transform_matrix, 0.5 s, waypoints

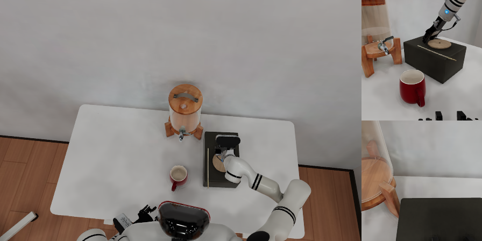R 451 -202 133, 58 -1 -81, -1 -100 1, 45. L 149 102 157, 60 -61 -51, -71 -70 0, 27. Camera -12 -7 1361, 44 1 -90, 1 -100 0
right matrix: 0.811 -0.014 0.585 0.451 -0.007 -1.000 -0.015 -0.202 0.585 0.008 -0.811 0.133; gripper: 0.045
left matrix: 0.358 -0.714 0.602 0.149 -0.368 -0.701 -0.611 0.102 0.858 -0.003 -0.513 0.157; gripper: 0.027

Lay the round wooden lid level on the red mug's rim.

right matrix: 0.816 -0.015 0.579 0.416 -0.013 -1.000 -0.008 -0.201 0.579 -0.001 -0.816 0.135
left matrix: 0.357 -0.714 0.602 0.149 -0.369 -0.700 -0.612 0.101 0.858 -0.003 -0.513 0.157; gripper: 0.028
